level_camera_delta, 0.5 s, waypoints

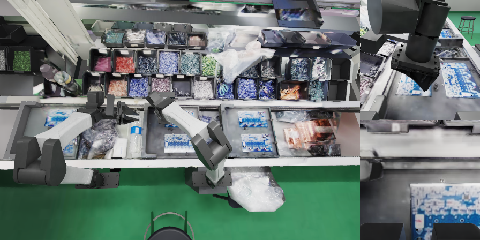R -22 821 247, 3 97 25, 100 -3 1, 4. L -167 756 255, 97 23 6, 6 -1 -100, 24. Camera 956, 6 95 31, 100 -6 0

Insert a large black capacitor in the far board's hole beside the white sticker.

R496492508503500503496 L500500500500500500499
